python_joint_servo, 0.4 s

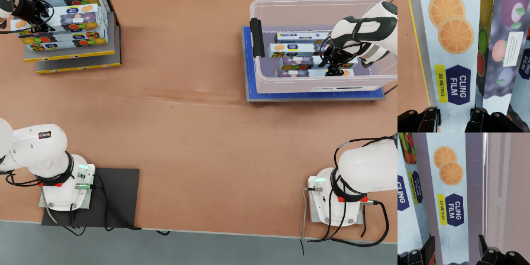R joints 2 4 -2 -141 20 140 72, 456 -490 113, -8 20 -98, -100 -6 7, 65. L joints 17 -5 -2 -135 -29 139 -62, 536 615 241, 28 -26 -92, 95 17 25, 37. Camera -196 -1 1142, 33 1 -94, 5 -100 0
right.servo_j([0.031, 0.077, -0.032, -2.465, 0.343, 2.448, 1.249])
right.gripper.move(0.065)
left.servo_j([0.290, -0.084, -0.041, -2.354, -0.510, 2.418, -1.074])
left.gripper.move(0.037)

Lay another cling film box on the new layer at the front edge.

right.servo_j([0.032, 0.099, -0.023, -2.463, 0.355, 2.475, 1.235])
left.servo_j([0.291, -0.042, -0.042, -2.321, -0.509, 2.428, -1.071])
left.gripper.move(0.000)
